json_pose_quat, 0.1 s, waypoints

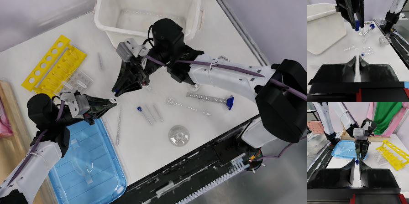R 323 -1 210, -12 99 -2, 99 12 -4, 11. L 325 35 114, -9 -99 -9, -100 9 2, 10. Camera 141 -27 741, 19 -9 -98, -47 -88 -1
{"right": {"position": [0.323, -0.001, 0.210], "rotation": [0.532, -0.485, -0.526, -0.453], "gripper": 0.011}, "left": {"position": [0.325, 0.035, 0.114], "rotation": [0.503, 0.503, -0.540, 0.451], "gripper": 0.010}}

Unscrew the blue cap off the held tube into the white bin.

{"right": {"position": [0.373, -0.039, 0.219], "rotation": [0.464, -0.556, -0.479, -0.496], "gripper": 0.000}, "left": {"position": [0.364, 0.070, 0.113], "rotation": [0.443, 0.568, -0.474, 0.506], "gripper": 0.000}}
